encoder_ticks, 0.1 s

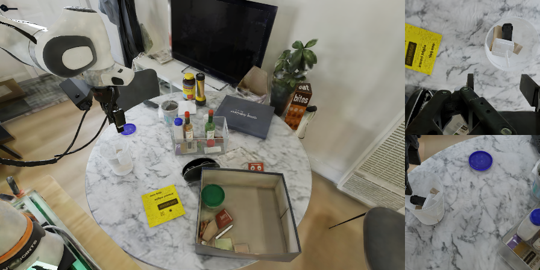R joints 2 -21 10 -153 6 131 18, 373 80 278, -6 1 -100, 19 98 0, 60. Camera 135 -456 736, 58 41 -70, 59 -81 1
2070,1804,2160,308,2113,3535,2252,60

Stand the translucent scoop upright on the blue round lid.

2077,1955,2212,305,2128,3687,2384,39
